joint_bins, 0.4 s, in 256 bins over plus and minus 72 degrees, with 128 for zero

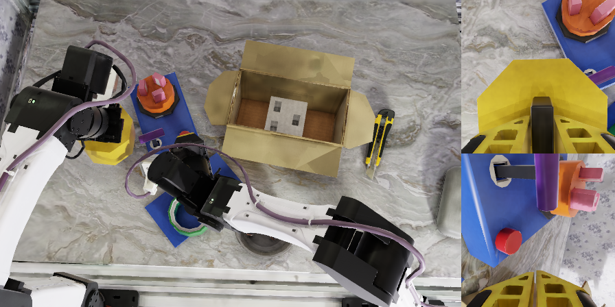R joints 63 118 78 -3 39 -61, 326 115 113, 82 24 -53, 51 15 85, 0. L joints -16 83 81 -67 -12 -7, 319 262 214, 38 12 -92, -4 -99 -15, 14. Camera -3 -5 935, 35 3 -94, 4 -100 -2

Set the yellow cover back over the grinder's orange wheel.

128 128 128 128 128 128 0 130 152 159 121 135 141 0
